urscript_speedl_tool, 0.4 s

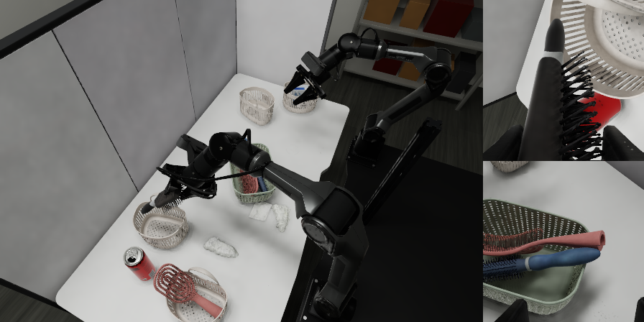R 166 604 738, -77 56 -30, -43 -10 90, 50. L -168 633 391, -64 76 -6, 76 65 2, 38. Camera 897, 0 79 61, 100 0 0

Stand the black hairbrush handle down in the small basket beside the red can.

speedl(in_tool([0.000, 0.000, 0.000, 0.00, 0.00, 0.00]), a=5) # right
rq_move(128) # right
speedl(in_tool([0.001, 0.039, 0.053, 0.00, 0.02, 0.00]), a=5) # left
rq_move(255) # left
